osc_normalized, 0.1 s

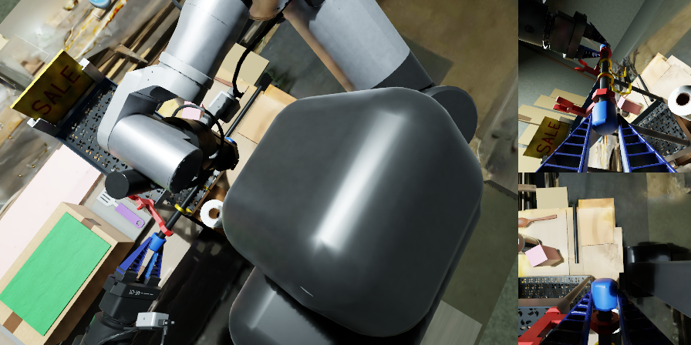R 263 -92 311, -7 -42 -90, -100 7 5, 32. L 283 162 300, 11 -99 -7, -52 0 -86, 32. Camera 113 25 950, 10 -16 -98, -86 -51 0

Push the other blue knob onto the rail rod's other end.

[0.000, 0.000, 0.000, 0.000, 0.000, 0.000, 1.00, -0.001, -0.014, 0.000, 0.000, 0.000, 0.000, 1.00]
